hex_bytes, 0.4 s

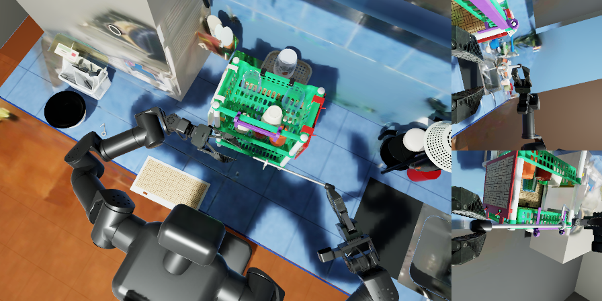R 347 989 143, -40 -16 90, -9 -97 -22, 20. L 42 1005 269, 89 3 -45, -45 23 -86, 38. Camera 1435, 0 96 27, 100 0 0

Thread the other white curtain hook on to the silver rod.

7227F78937C583082FFFF5338FF4446BD6B8CA297B
